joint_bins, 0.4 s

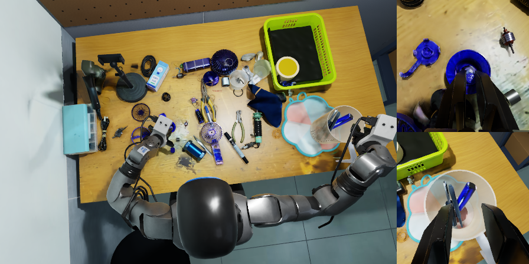R joints 0 -75 -62 9 15 85 49, 186 -485 237, 63 -35 -70, -44 -90 5, 30. L joints -34 53 -28 -15 -62 59 11, 296 109 23, 49 -37 -79, -57 -82 3, 9. Camera 120 17 941, 16 -2 -99, -13 -99 0

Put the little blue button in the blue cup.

128 128 128 128 128 128 128 93 125 127 127 132 128 128 126 0
